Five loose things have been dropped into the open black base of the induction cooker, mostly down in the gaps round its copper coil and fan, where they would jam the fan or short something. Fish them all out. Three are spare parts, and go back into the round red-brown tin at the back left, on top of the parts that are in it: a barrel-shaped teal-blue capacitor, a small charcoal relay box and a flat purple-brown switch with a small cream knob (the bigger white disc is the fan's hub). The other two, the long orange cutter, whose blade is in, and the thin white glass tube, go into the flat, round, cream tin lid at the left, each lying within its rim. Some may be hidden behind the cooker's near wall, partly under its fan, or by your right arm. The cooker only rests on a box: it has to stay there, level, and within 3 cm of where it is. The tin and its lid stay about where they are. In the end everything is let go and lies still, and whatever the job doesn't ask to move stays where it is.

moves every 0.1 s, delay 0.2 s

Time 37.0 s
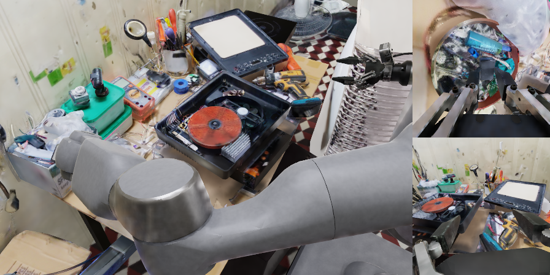C548 R595654453410522538538496592089e724582386 L441698387500589545526457586033e492586293

Le499495502
hold
hold
hold
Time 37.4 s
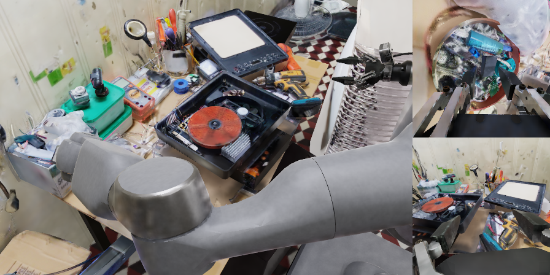C548 R595654453410522538538496592089e724582386 L441698386500590545526457587037e491586293

hold
hold
hold
hold
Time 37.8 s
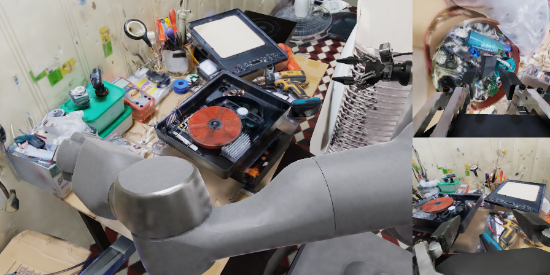C548 R595654453410522538538496592089e724582386 L441698386500590544526457587037e491585293

L499491497
L499483493
L504476496499502501500
L511473503497504502500
